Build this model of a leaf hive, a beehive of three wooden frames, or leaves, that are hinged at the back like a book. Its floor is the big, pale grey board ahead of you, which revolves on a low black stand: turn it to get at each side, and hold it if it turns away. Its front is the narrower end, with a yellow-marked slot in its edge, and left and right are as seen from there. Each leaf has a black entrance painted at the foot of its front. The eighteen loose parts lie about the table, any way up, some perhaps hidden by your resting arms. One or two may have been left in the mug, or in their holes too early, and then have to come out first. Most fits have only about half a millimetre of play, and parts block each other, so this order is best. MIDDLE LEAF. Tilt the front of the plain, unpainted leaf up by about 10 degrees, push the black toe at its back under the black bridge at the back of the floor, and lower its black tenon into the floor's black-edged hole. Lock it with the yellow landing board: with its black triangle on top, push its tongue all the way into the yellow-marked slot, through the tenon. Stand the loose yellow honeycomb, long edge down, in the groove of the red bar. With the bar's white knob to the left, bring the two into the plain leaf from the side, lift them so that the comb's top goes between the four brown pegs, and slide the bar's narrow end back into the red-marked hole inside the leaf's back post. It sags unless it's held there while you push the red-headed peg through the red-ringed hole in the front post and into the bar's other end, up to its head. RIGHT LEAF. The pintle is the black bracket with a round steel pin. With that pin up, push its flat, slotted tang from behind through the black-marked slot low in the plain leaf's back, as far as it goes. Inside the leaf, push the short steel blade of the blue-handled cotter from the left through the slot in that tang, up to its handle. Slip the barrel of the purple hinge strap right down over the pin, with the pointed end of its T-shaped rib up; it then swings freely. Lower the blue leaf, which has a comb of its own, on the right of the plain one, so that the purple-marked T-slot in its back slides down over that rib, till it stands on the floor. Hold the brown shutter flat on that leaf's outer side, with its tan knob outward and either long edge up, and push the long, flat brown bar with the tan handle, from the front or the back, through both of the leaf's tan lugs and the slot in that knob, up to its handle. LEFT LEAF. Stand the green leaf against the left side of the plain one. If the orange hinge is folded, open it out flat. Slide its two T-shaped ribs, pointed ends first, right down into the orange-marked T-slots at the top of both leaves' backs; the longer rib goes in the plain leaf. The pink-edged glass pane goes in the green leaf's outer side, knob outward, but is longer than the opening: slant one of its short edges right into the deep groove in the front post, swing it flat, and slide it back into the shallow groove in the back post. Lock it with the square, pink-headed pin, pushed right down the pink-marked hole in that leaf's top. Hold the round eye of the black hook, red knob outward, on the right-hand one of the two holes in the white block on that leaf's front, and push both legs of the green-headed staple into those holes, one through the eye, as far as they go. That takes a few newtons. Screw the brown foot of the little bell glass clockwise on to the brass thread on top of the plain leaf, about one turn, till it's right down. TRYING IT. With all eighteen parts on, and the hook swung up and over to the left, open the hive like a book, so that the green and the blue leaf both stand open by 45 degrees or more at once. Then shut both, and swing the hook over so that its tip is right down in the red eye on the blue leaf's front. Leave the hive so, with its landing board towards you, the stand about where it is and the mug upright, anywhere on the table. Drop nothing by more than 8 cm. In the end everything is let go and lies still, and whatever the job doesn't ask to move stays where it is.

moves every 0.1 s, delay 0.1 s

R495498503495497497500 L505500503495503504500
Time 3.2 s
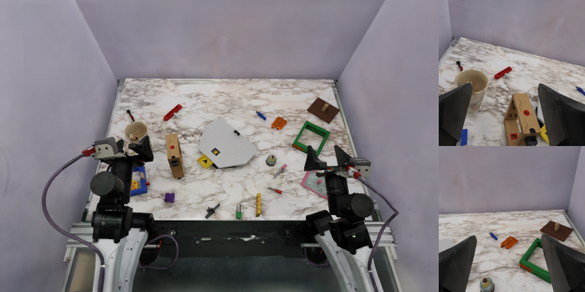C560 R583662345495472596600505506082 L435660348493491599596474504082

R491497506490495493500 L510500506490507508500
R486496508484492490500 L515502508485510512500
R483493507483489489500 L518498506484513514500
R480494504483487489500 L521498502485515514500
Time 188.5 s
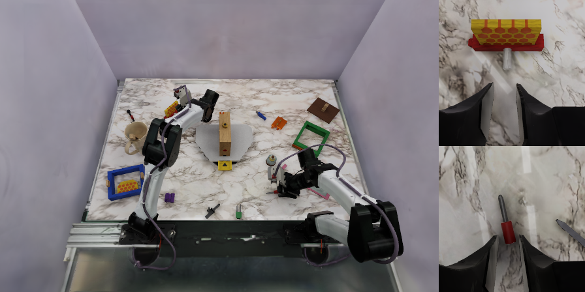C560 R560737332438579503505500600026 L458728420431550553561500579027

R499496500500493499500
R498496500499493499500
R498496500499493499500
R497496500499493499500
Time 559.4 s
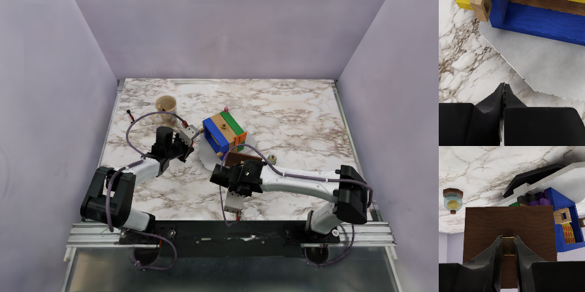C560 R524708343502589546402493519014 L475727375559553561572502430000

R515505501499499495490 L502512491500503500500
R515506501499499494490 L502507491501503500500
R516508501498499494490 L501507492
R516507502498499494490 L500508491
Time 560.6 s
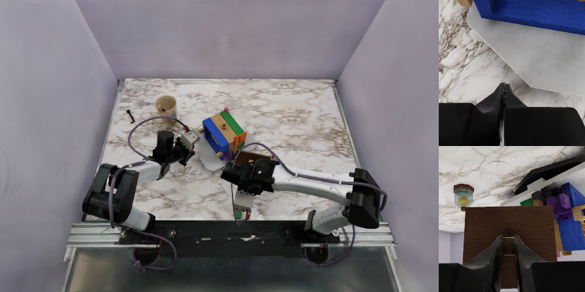C560 R530707344501589546402492518014 L476730373560552560569502428000

R506506500498500494490
R505506499498500495490
R504505499499500496490
R502502499
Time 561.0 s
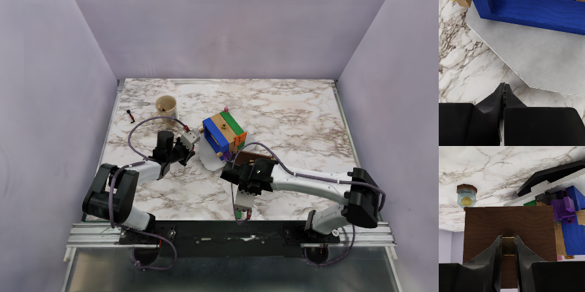C560 R531709344505589545402496518014 L476730373561552560569502428000

hold
hold
hold
hold
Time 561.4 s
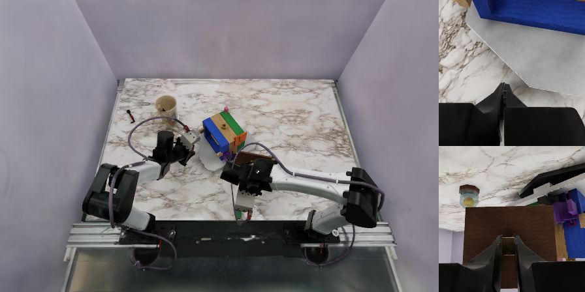C560 R532709344506589544402497518014 L476730373561552560569502428000

hold
L505502499
L510504498
L515504492
L517504489
L516504486
L516500486499497499500
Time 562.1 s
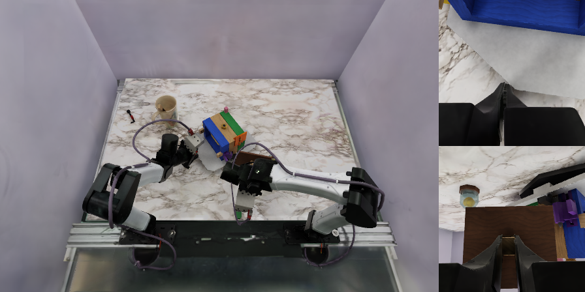C560 R532709344506589544402497518014 L480733369561554558568503427000

L521495484500498497500
L524491483501499496500
L527489484502499496500
L527489487502498496500
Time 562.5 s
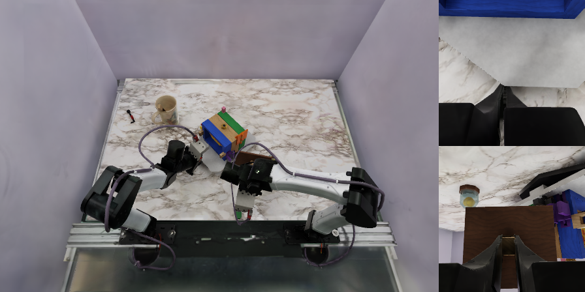C560 R532709344506589545402497518014 L485735361561556555566501425000

L524487493504496496500
L524485496504495496500
L524484498505495495500
L524483500505495495500
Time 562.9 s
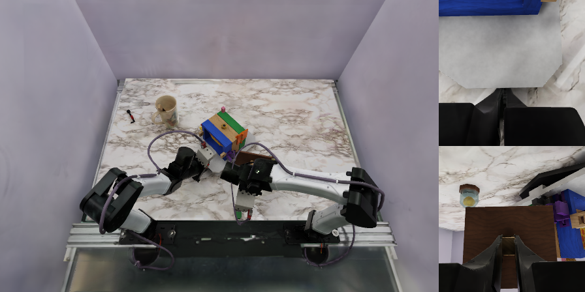C560 R532709344506589545402497518014 L491736356560558555567501425000

L522483503505496494500
L521483505505496494500
L519483507505496494500
L519483508505496494500
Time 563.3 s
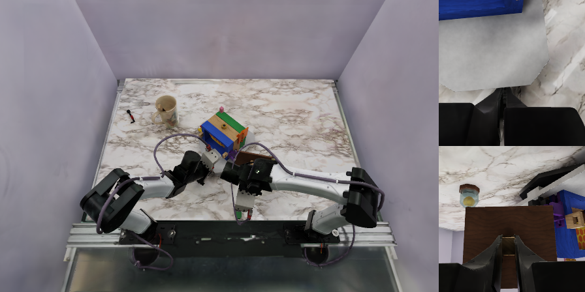C560 R532709344506589545402497518014 L495736353560558555567501426000

L520483509505497494500
L520483510505497494500
L520482511506497494500
L520482511505497494500
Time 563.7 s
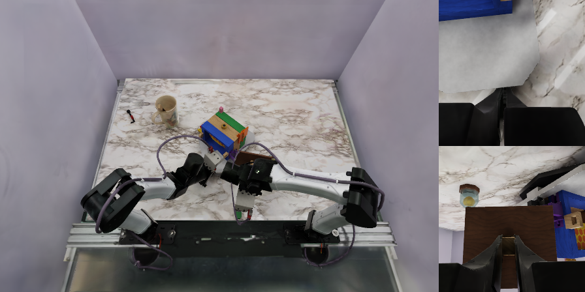C560 R532709344506589545402497518014 L497736352560558555567501426000

L519482512505497494500
L517482513505497494500
L515482514505497494500
L515482514505498495500
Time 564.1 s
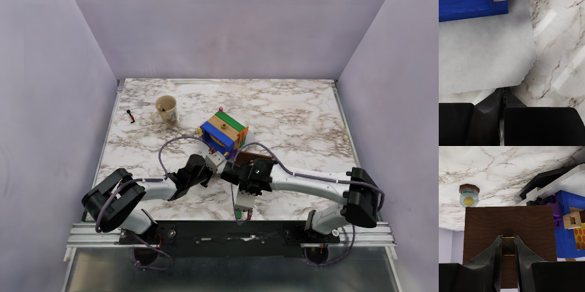C560 R532709344506589545402497518014 L497736351560558556568501426000

L515482514505498495500
L515482514505498495500
L514483514505498495500
L512483514505497495500
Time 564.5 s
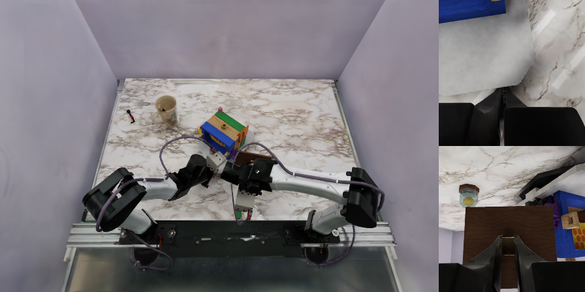C560 R532709344506589545402497518014 L498736351560558555567501426000

L512482515505497495500
L512483514505497495500
L508483509505498495500
L503483504505498495500
L498483499505498495500
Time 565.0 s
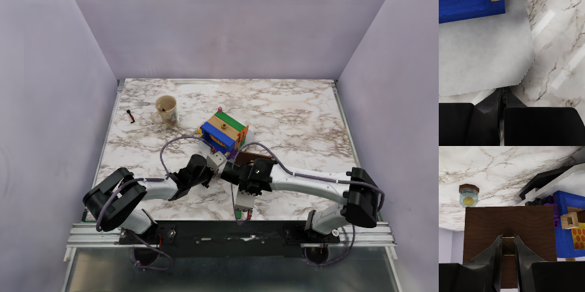C560 R532709344506589545402497518014 L499736351560558555567501426000

L494483494505498495500
L490485489505498495500
L486492485503498497500
L484491486
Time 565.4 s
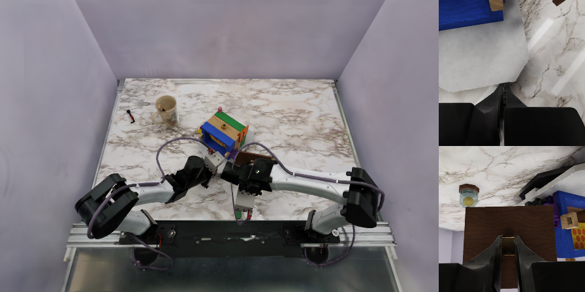C560 R532709344506589545402497518014 L499730349564551558567501426000

L484489487499498502500
L484484488498497503500
L484484487496498505500
L483487495495498509500
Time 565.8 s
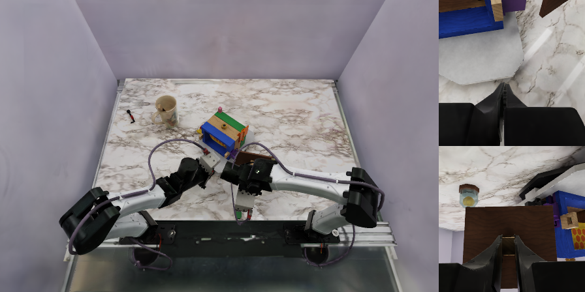C560 R532709344506589545402497518014 L497722347565547560567501426000

L482489503495499512500
L473496515494501518500
L463501522494503523500
L464507519494504522500
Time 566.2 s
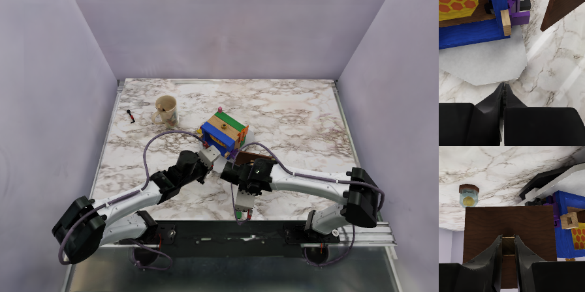C560 R532709344506589545402497518014 L493714353560552561569506428000

L468504517493508521500
L471499517492510519500
L474487524494510514500
L476478530496509509500
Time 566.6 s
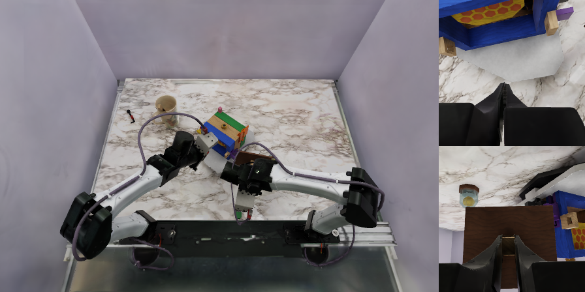C560 R532709344506589545402497518014 L485710364553561559565515426000

L482476526498509505500
L486476524498509503500
L488475524499508501500
L489473525500506500500
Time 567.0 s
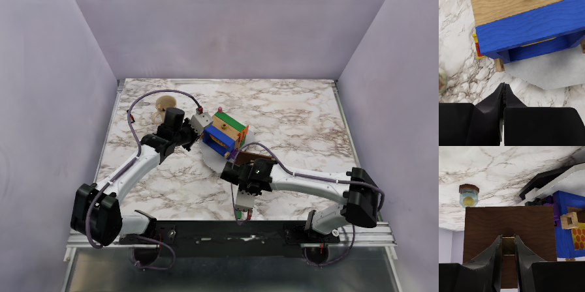C560 R532709344506589545402497518014 L481698377554560559562519424000

L488472527501506499500
L487472527501505498500
L487477528499506498500
L488483528497506499500
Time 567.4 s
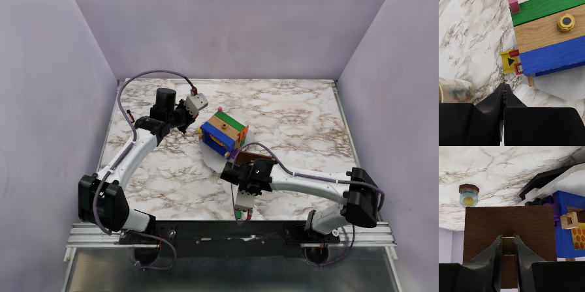C560 R532709344506589545402497518014 L477686389557554562562522425000

L492492519495506499500
L497506518489507500500
L500518517484507499500
L505531517478508500500
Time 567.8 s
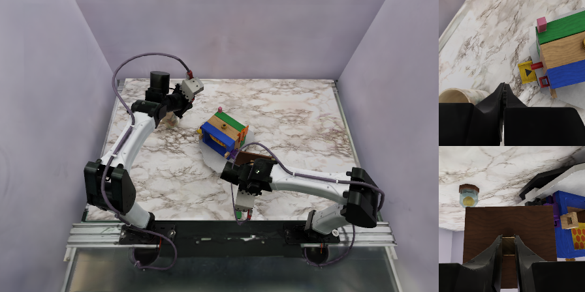C560 R532709344506589545402497518014 L477682401560554559559520422000

L507545511474507500500
L506543498476506500500
L508544490475506500500
L509538486477505500500
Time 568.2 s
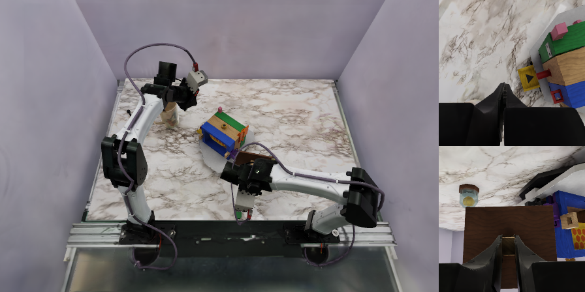C560 R532709344506589545402497518014 L479694408562564546556506417000

L510533489479505499500
L505527487482504499500
L506525483483504499500
L506520482484504499500
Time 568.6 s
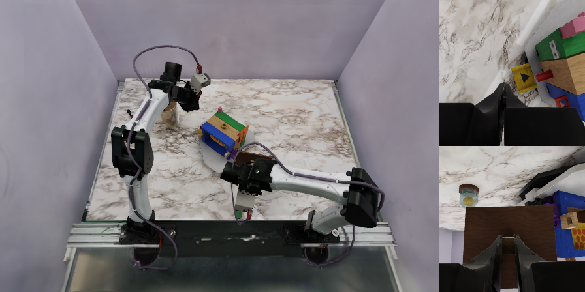C560 R532709344506589545402497518014 L481703410562570537555495416000

L507518483485504499500
L507517484486504499500
L507517482486504499500
L507515481487503499500
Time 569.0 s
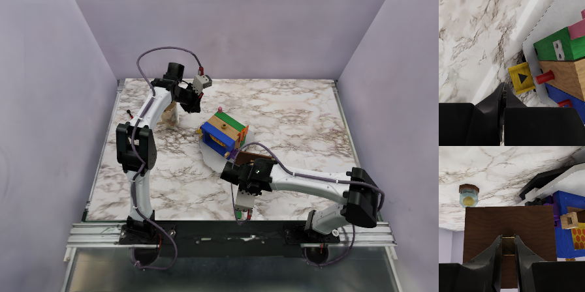C560 R532709344506589545402497518014 L482707410562572531554490416000

L507513482488503499500
L506512482488503498500
L506512483488503498500
L505510483489503498500
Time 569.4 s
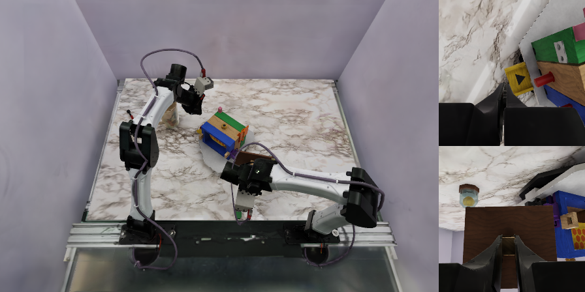C560 R532709344506589545402497518014 L483710410562573528553487416000

L504507483490502498500
L503504483491502498500
L503502483492502498500
L503502483492502498500
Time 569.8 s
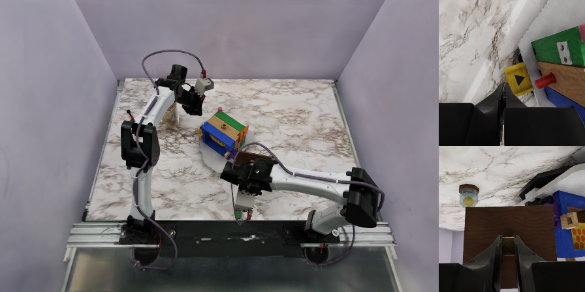C560 R532709344506589545402497518014 L483711410562574527553486416000

L503502483492502498500
L503502485493502499500
L502502488494502499500
L502501493496501500500
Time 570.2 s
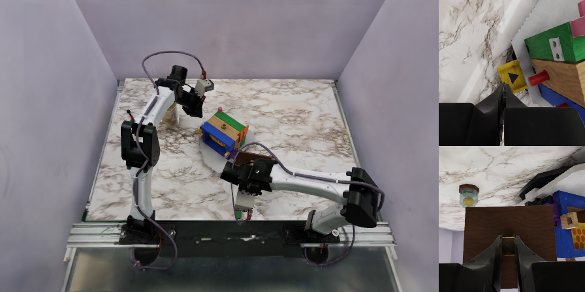C560 R532709344506589545402497518014 L484711407563574522551480417000

L501501497
L500502499
L499503500
L499502501
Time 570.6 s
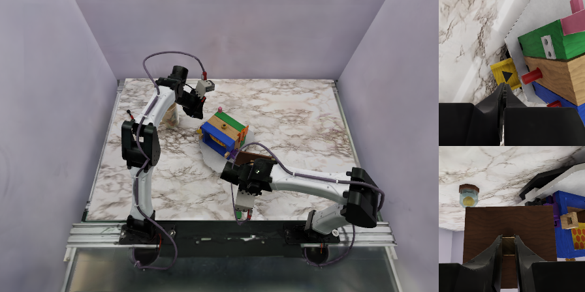C560 R532709344506589545402497518014 L484711405564575520551478417000

L499502501
hold
L499501501
L499501501
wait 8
L503507506
L507514511
L510519515
L513518518501499500500
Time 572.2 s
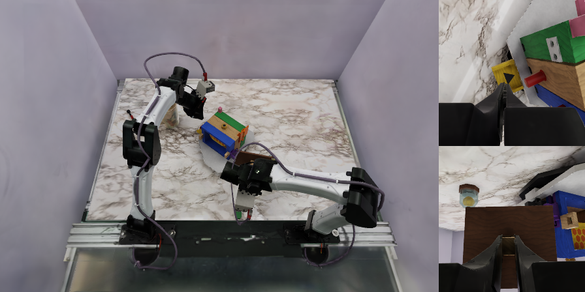C560 R532709344506589545402497518014 L485716407564575518551477417000

L513511521503498499500
L513505523504498499500
L511503525505498500500
L511504524504498500500
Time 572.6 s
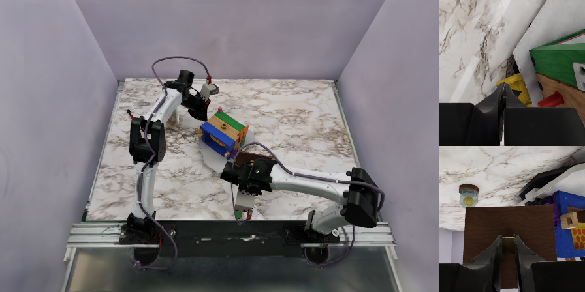C560 R532709344506589545402497518014 L489722412564574518551477417000

L509507518503499501500
L507508513
L504509509
L503509507
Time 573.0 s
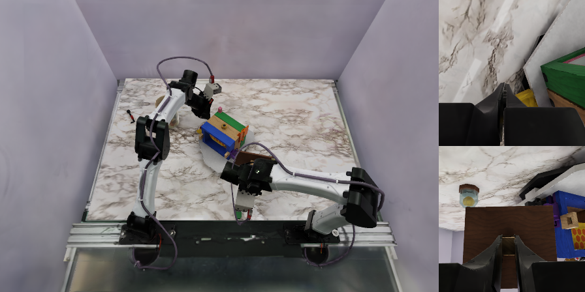C560 R532709344506589545402497518014 L492726415564574518550477417000

L502509506503498500500
L502513504
L500515498
L499511497
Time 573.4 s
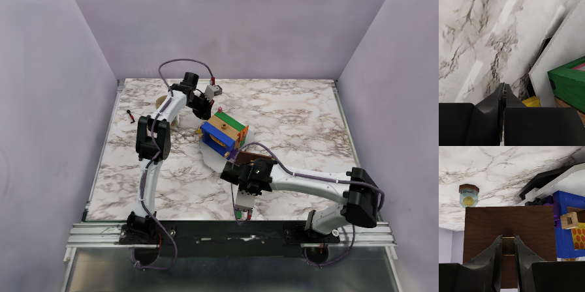C560 R532709344506589545402497518014 L492730416565574519551477417000

L498504495
L497497493
L493491492502496501500
L488489488501492502500
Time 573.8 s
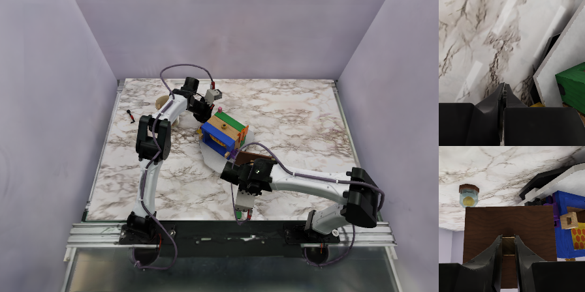C560 R532709344506589545402497518014 L492734415565573521551479417000

L484490486499488502500
L482490485498485502500
L481490486497484501500
L480491487497483501500
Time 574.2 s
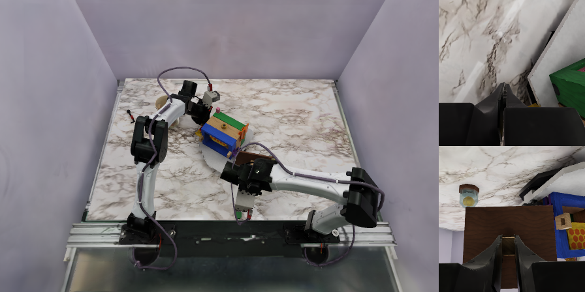C560 R532709344506589545402497518014 L490734412563573528558480421000

L479491487497482501500
L479491486497482501500
L480491485497482501500
L480491486497481501500
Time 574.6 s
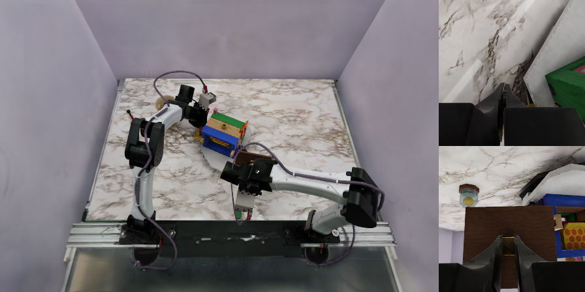C560 R532709344506589545402497518014 L487734409559573535568479430000

L480491486498481501500
L480491486498481501500
L482491487499482500500
L483491488499484500500
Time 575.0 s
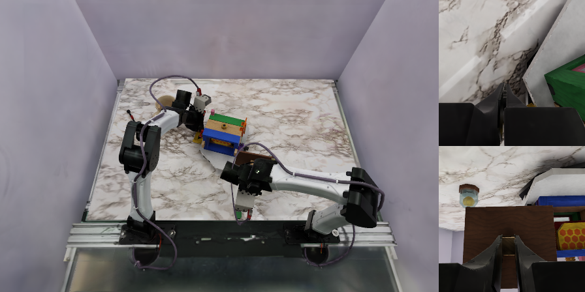C560 R532709344506589545402497518014 L483734405553574543578479441000

L485491489499485500500
L486491490499486501500
L486491490500487501500
L487491490500487502500
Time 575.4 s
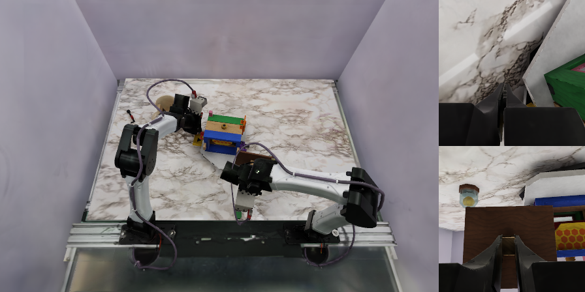C560 R532709344506589545402497518014 L481734403549573548584477450000

L489491491500490502500
L489492491500490502500
L490492490500490502500
L491493490500491502500
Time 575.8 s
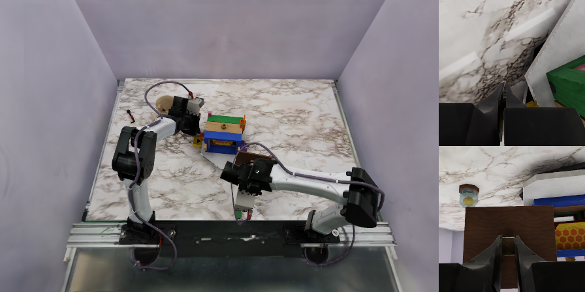C560 R532709344506589545402497518014 L479733401545573551587477457000

L492493492500493502500
L494493494500495502500
L494493495501497502500
L494492495501497502500
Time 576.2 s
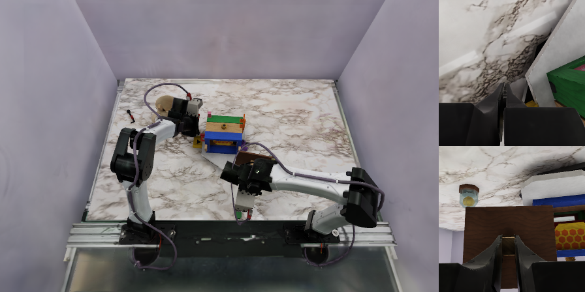C560 R532709344506589545402497518014 L479733401543574553589477460000

L495492495501498502500
L495493495
L497495497
L499498499
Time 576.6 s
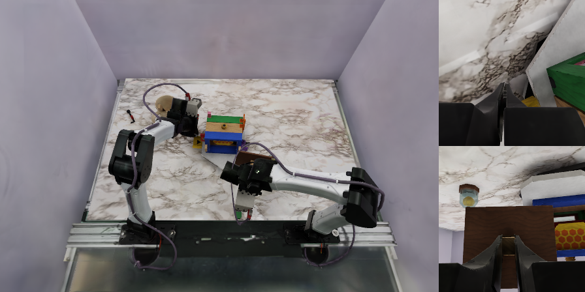C560 R532709344506589545402497518014 L477732399541574554590478462000

hold
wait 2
R491501502500499499490 L500497505
R482502504501499499490 L499494510
R474502506502498498490 L498487512
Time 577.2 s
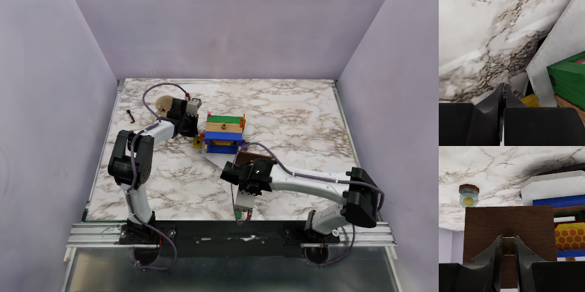C560 R531710344507589544402499518014 L477731399540574554590479462000

R467499508503498500490 L496479513
R464495508504498501490 L495471514
R464493509505498502490 L495465513
R465493509505499501490 L492463505502500500528
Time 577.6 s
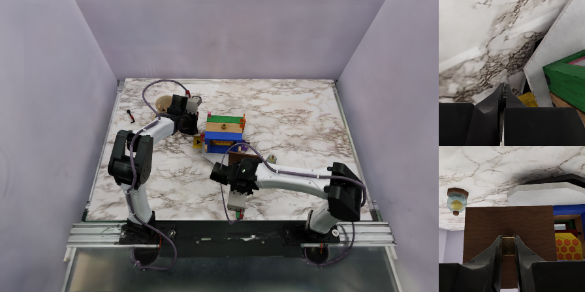C560 R522712346509589545401502516014 L477728400540576551590478463000

R466494508505499501490 L488460498502500500528
R468494508504499501490 L481460488502498501524
R472495507504499500490 L475462482502497502500
R479494506504500500490 L477471485502497502500
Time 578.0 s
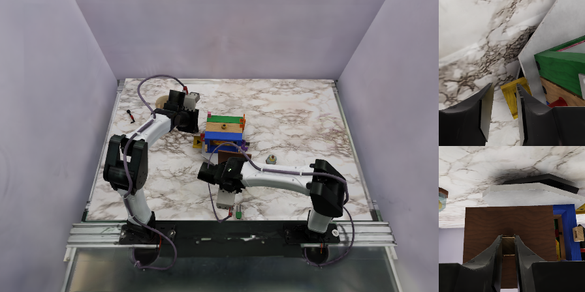C560 R513713348508588547401502514014 L474717395539576552591478464027

R482495506503500500490 L468480489504494502500
R485497506 L460487494505491502500
R487497506 L461493498505491502500
R487498507 L458487505510489502500
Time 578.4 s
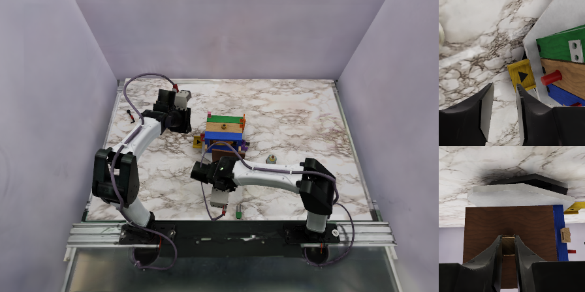C560 R509714350508588548401502514014 L465711390534575557593480471027

R486498508 L459481510514488502500
R487497508 L465483511514490501500
R491498509 L461476516518489502500
R495499510 L461473518521490502500
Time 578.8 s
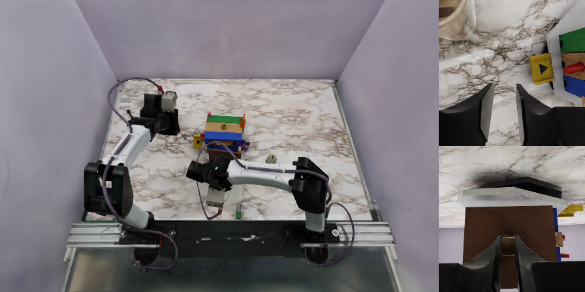C560 R506716351509588547401503514014 L455707389527570566596483479027

R495497510 L467476517519491502500
R495499511503500502490 L471473519520494503500
R495500512 L477471522521496505500
R495501511 L479473521520498505500
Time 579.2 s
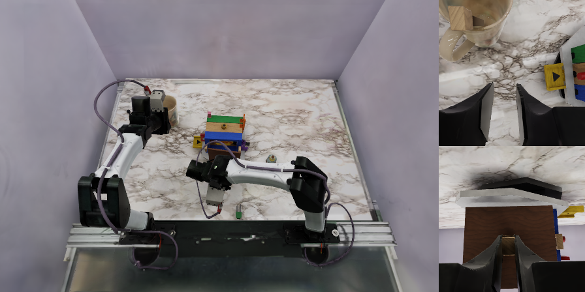C560 R505716352508587548401501515014 L448702390521561577598487484027

R497501509 L481478518517498505500
R498501507 L483477517516499505500
R499500505 L485479516515499505500
R499500504 L486480515514499505500
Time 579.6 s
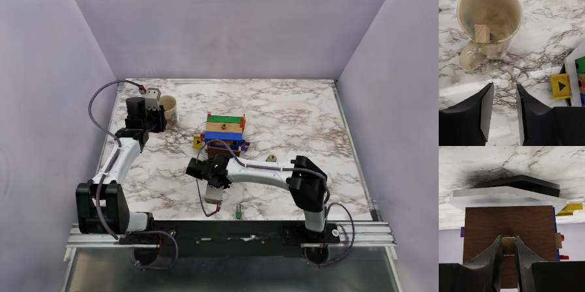C560 R505717354507587548401500515014 L445698392518553583598491484027

R500500504 L486480515513499505500
R500500503 L486481514513499505500
L486481514512499505500
L486482513512499505500
